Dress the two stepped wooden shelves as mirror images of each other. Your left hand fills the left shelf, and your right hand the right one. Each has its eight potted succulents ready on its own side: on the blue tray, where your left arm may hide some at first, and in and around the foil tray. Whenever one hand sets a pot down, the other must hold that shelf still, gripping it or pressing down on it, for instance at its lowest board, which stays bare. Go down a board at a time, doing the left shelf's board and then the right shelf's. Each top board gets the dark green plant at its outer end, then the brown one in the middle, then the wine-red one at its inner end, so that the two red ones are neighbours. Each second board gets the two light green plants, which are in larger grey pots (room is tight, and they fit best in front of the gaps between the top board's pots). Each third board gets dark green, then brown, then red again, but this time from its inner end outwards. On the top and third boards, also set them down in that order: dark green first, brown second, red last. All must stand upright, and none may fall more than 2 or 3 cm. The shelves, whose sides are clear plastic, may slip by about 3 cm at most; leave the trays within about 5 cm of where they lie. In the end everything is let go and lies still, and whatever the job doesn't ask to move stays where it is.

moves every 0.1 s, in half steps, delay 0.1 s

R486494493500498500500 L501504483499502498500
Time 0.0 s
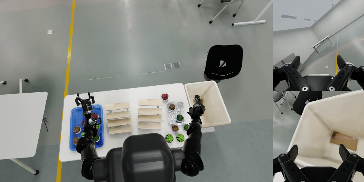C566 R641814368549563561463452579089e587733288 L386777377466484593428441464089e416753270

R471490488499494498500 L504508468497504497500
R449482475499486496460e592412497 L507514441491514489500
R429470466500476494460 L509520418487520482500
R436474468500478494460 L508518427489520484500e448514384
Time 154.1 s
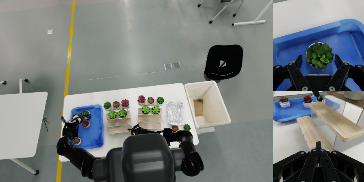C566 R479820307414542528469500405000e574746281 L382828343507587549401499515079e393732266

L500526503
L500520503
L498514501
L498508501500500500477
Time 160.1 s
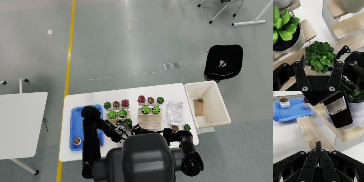C566 R479820307414542528469500405000e574746281 L480803317521587546410499543061e434701302

L499506498
L499504496
L499504496
L499502496
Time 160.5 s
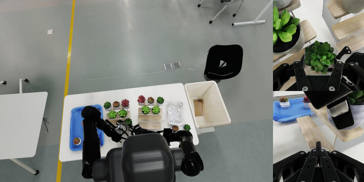C566 R479820307414542528469500405000e574746281 L480804317520587546410499543061e435701303

L499502496
hold
hold
hold
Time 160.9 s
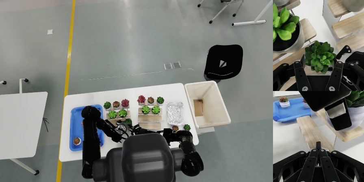C566 R479820307414542528469500405000e574746281 L480804317520587545410499543061e434701303

hold
L499502508
L498506520502500499490
L498510523
L497512527
L497512521
L496510517e487514498
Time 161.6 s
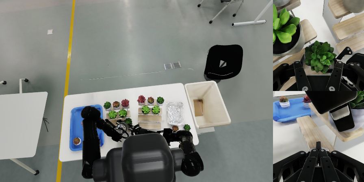C566 R479820307414542528469500405000e574746281 L480805318521587545410500543061e434702302

L496508511e489512499
L497506508
L499502508502500499514
L500502506502500499509
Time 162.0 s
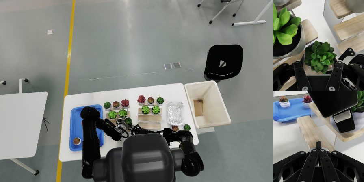C566 R479820307414542528469500405000e574746281 L480806319521587545410500543062e433703302

L500500506502500499506
hold
hold
hold
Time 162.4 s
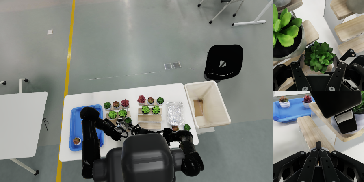C566 R479820307414542528469500405000e574746281 L480806320521587545410500543070e432704302

L493496485
L487492472
L469488455
L453486445501502502500
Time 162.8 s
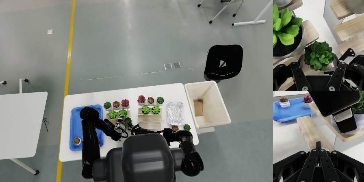C566 R479820307414542528469500405000e574746281 L479806319522586546410500543070e431703302

L430486446501504502500
L410488451503506500500e474470494
L412490459503506500500e479468494
L402494466
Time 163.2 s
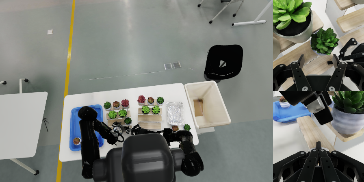C566 R479820307414542528469500405000e574746281 L472805313522586546410499544070e429702301

L395496469503504497500
L384498473505502496500
L408498479e467488489
L404500477505498496500e459496485
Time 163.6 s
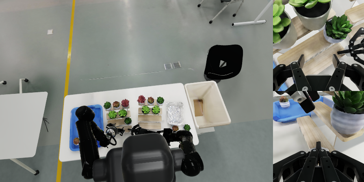C566 R479820307414542528469500405000e574746281 L461804311523585547411499545070e424700300

L398502474505494496500
L389504472506492498500
L408504476505492496500
L406506473506488498500e425516464
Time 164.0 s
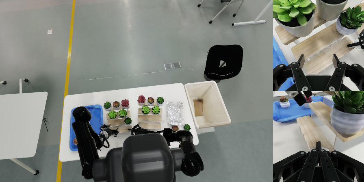C566 R479820307414542528469500405000e574746281 L448805308524583550410500544070e418700298

L400506472507484496500e410522453
L389508469510480497500
L407506474509482498500
L402508468509476498500e406524430
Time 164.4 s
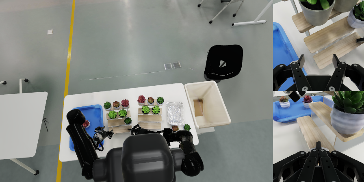C566 R479820307414542528469500405000e574746281 L439805306523582553408500539070e410702294

L398510464510472497500e401528419
L390512460513468497500
L383514456515462495500
L379516451516458497500e410540392
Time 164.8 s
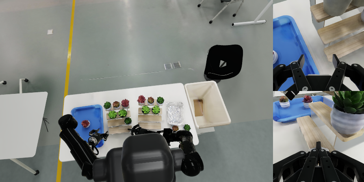C566 R479820307414542528469500405000e574746281 L428807302518579558405500530070e400705286

L387514452514458498500e418536392
L386514447516456500500
L384516444516454500500
L396514449516458500500e442532386
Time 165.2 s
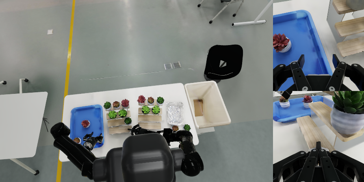C566 R479820307414542528469500405000e574746281 L416809297510575565401501514070e391710275

L393516446517454501500e446534370
L390516442517452501500
L403514449515458503500
L399514444515454505500
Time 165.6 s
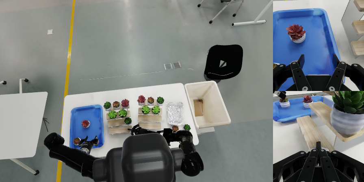C566 R479820307414542528469500405000e574746281 L405811292499571570400501497070e384714262

L397516441515452505500
L412512449515458505500
L405514444515456505500
L406516446516456507500
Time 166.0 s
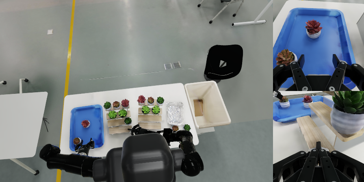C566 R479820307414542528469500405000e574746281 L394813286484566573402501478070e382719246

L413514448514460507500
L418516454512462508500
L428518459511466507500
L439520466510468505500
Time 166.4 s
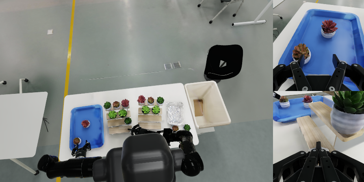C566 R479820307414542528469500405000e574746281 L385814281473562574406500465070e382722236

L447520469508472503500
L459518474507476502500
L469518482504482502500
L478518490503488500500e516518457
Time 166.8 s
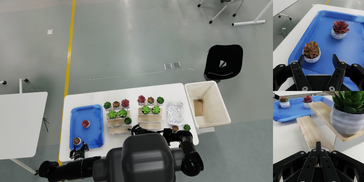C566 R479820307414542528469500405000e574746281 L379816278463558573411499455070e384725229

L483518496502490499500e516516460
L487520498502492499500
L490520501
L491520502
